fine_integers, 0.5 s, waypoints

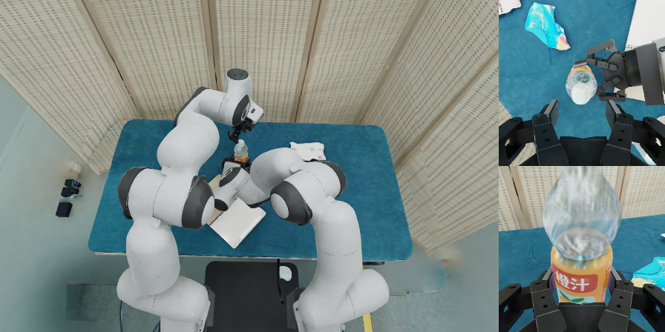R 611 63 77, 89 -20 -42, -22 -97 0, 57. L 616 63 258, 0 0 -100, -87 49 0, 55. Camera -86 15 1228, 50 1 -87, 3 -100 1
61126,6266,7688,25293,-2856,16227,5678,61567,6300,25804,-15867,27100,-60,5469

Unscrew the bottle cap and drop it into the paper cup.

61125,6267,7689,25293,-2856,16227,1650,61493,6071,21253,-15885,27128,24,5500
